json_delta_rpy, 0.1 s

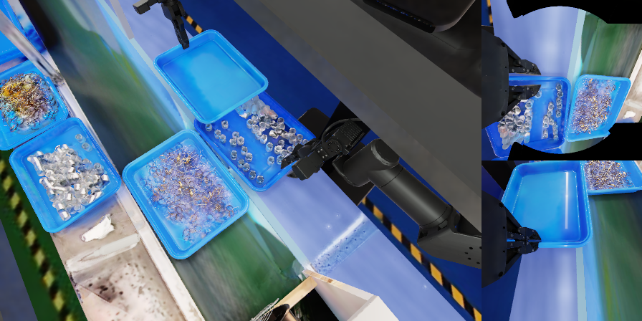R 131 -666 88, 6 32 -94, -9 -94 -33, 3. L 209 -21 74, 30 -28 -91, -2 -96 29, 27. Camera 529 103 866, -27 -29 -92, -74 68 0

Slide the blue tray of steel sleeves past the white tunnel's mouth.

{"right": {"position": {"x": -0.3, "y": -0.4, "z": 0.2}, "grip": 0.00}, "left": {"grip": 0.26}}
